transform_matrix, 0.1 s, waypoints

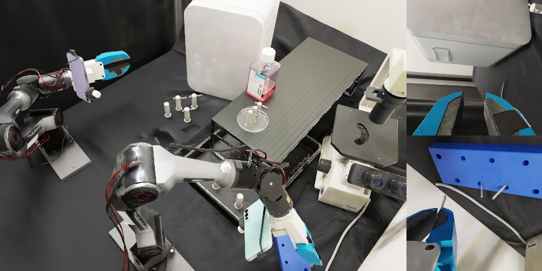R 257 -587 105, 17 -55 -81, 75 61 -26, 2. L 318 238 213, 97 -16 -17, -19 -12 -98, 22. Camera -108 -562 904, 44 44 -79, 71 -71 0
right matrix: -0.637 0.752 0.170 0.257 0.569 0.607 -0.555 -0.587 -0.520 -0.257 -0.814 0.105; gripper: 0.002
left matrix: -0.133 -0.186 0.974 0.318 -0.980 -0.121 -0.157 0.238 0.146 -0.975 -0.166 0.213; gripper: 0.022

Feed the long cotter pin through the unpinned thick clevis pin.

right matrix: -0.561 0.794 0.234 0.263 0.621 0.590 -0.517 -0.548 -0.548 -0.145 -0.824 0.105; gripper: 0.000
left matrix: -0.220 -0.247 0.944 0.316 -0.960 -0.119 -0.255 0.211 0.175 -0.962 -0.211 0.205; gripper: 0.031
